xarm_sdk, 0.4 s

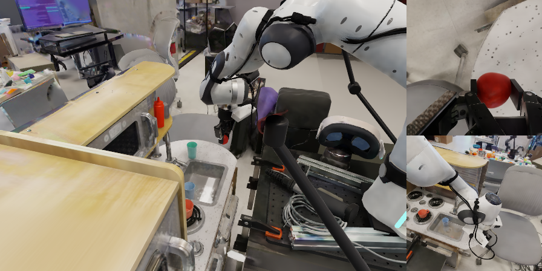R 539 -379 129, 2 2 -100, 34 94 3, 44. Camera 312 586 747, 28 -81 -52, -95 -32 0
arm.set_servo_cartesian([538.8, -378.8, 129.4, 178.5, 0.7, 160.2])
arm.set_gripper_position(422)

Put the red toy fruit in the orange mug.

arm.set_servo_cartesian([538.6, -245.5, 156.4, 179.9, -0.4, 163.6])
arm.set_gripper_position(40)
